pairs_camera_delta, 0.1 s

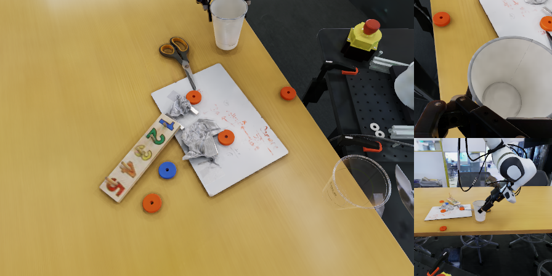R 52 -297 664, 10 95 30, -99 13 -7, 83. Camera 544, -1 -45 -89

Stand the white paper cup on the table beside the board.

position x=-1 y=+6 z=+22 rotation rx=+0.4 ry=+0.1 rz=-1.8 grip=-1
